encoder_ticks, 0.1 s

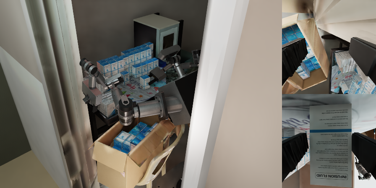R joints 1 35 24 -36 159 68 71, 599 -263 54, 19 90 -39, -98 20 -1, 72. L joints -54 87 -111 -109 115 148 7, 309 458 299, 27 0 -96, 96 4 27, 72. Camera -823 1008 1222, 63 -53 -56, -64 -77 0
2061,2449,2321,1636,3858,2818,2853,72,1436,3035,784,806,3358,3737,2128,72

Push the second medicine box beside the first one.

1889,2300,2416,1332,3929,2581,2880,67,1436,3035,784,806,3358,3737,2128,71
